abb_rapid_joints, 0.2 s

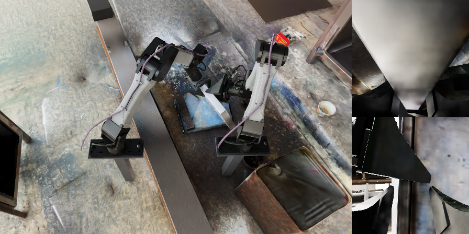R joints -15 134 36 45 -70 21, 307 -161 326, 44 85 -28, 16 -38 -91, 55. L joints -40 146 101 -28 20 -69, 328 -145 308, -1 -43 -90, 44 -81 39, 33. Camera -387 54 1296, 50 -4 -86, -3 -100 3
T_ROB_R: MoveAbsJ [-14.7,134.2,35.9,45.3,-69.7,20.5], vmax, fine, tool0;
T_ROB_R: g_MoveTo 55.0;
T_ROB_L: MoveAbsJ [-40.1,145.5,100.5,-28.2,19.9,-69.4], vmax, fine, tool0;
T_ROB_L: g_MoveTo 32.7;

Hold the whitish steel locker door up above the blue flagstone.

T_ROB_R: MoveAbsJ [-15.7,133.1,37.4,38.5,-71.9,16.6], vmax, fine, tool0;
T_ROB_R: g_MoveTo 55.4;
T_ROB_L: MoveAbsJ [-40.1,145.3,100.9,-28.0,18.6,-69.0], vmax, fine, tool0;
T_ROB_L: g_MoveTo 0.0;
